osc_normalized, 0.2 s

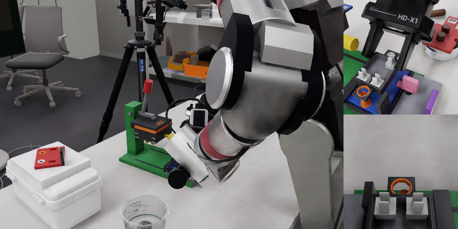R 219 15 79, -7 82 -57, 100 9 0, 50. L 112 139 159, 49 -77 -42, -84 -54 0, 60. Camera -308 795 590, 56 -73 -39, -79 -61 0

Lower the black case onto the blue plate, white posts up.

[0.009, -0.004, -0.015, 0.000, 0.000, 0.000, 0.11, 0.000, 0.000, 0.000, 0.000, 0.000, 0.000, -0.41]
